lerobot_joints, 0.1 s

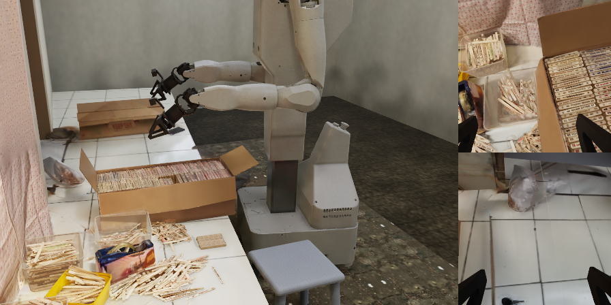R joints 5 -8 0 98 1 -39 0, 604 -283 439, 80 -8 -60, 1 -99 15, 89. L joints -7 9 0 -98 1 41 0, 587 290 426, 77 8 -63, -1 -99 -14, 89. Torso joints -310. Base. Camera 495 2006 969, -11 -93 -34, -99 12 0
{"right_j1.pos": 5.2, "right_j2.pos": -8.1, "right_j3.pos": 0.4, "right_j4.pos": 97.6, "right_j5.pos": 0.7, "right_j6.pos": -39.4, "right_j7.pos": -0.4, "right_grip.pos": 99, "left_j1.pos": -6.7, "left_j2.pos": 8.9, "left_j3.pos": 0.1, "left_j4.pos": -98.0, "left_j5.pos": 0.9, "left_j6.pos": 40.8, "left_j7.pos": -0.4, "left_grip.pos": 99, "t1.pos": -310.0, "forward.pos": 0.0, "left.pos": 0.0, "turn_left.pos": 0.0}

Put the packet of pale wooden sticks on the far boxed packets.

{"right_j1.pos": 5.2, "right_j2.pos": -8.1, "right_j3.pos": 0.4, "right_j4.pos": 97.6, "right_j5.pos": 0.7, "right_j6.pos": -39.4, "right_j7.pos": -0.4, "right_grip.pos": 99, "left_j1.pos": -6.7, "left_j2.pos": 8.9, "left_j3.pos": 0.1, "left_j4.pos": -98.0, "left_j5.pos": 0.9, "left_j6.pos": 40.8, "left_j7.pos": -0.4, "left_grip.pos": 99, "t1.pos": -310.0, "forward.pos": 7.0, "left.pos": -3.5, "turn_left.pos": -1.1}
